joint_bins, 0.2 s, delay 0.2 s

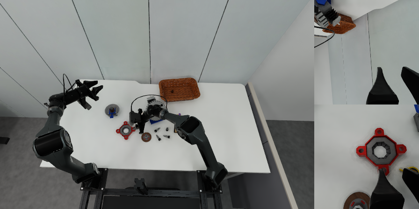R joints 44 133 -94 40 36 -83, 309 121 62, -6 57 -82, 99 12 1, 37. L joints 25 92 -64 -80 56 -71, 432 308 311, 74 -58 -34, 63 77 7, 38. Camera -117 -13 1014, 52 -1 -85, 2 -100 2

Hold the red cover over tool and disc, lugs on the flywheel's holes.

128 127 128 127 128 129 98 128 128 128 128 128 128 99
